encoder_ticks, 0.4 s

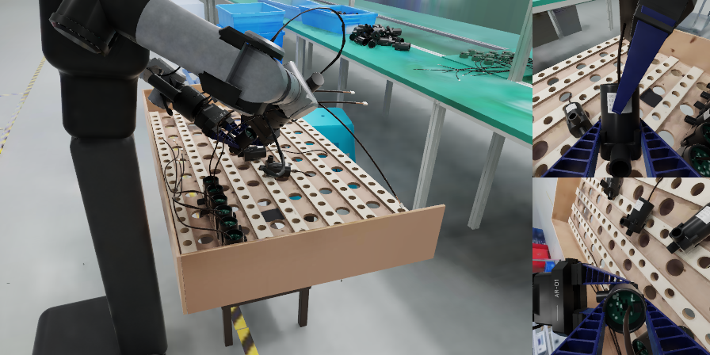R joints -64 -40 73 -79 -120 48 -101, 321 54 178, -17 76 -63, 50 -49 -71, 43. L joints -1 54 -51 -119 -33 16 27, 304 69 156, 65 -63 -44, -70 -72 0, 46. Camera 22 -1040 666, 27 83 -48, 95 -31 0
1323,1591,2879,1148,680,2592,903,43,2031,2664,1464,692,1671,2232,2350,46

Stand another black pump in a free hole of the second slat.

1323,1590,2879,1146,679,2590,902,0,2034,2665,1466,692,1669,2230,2350,74
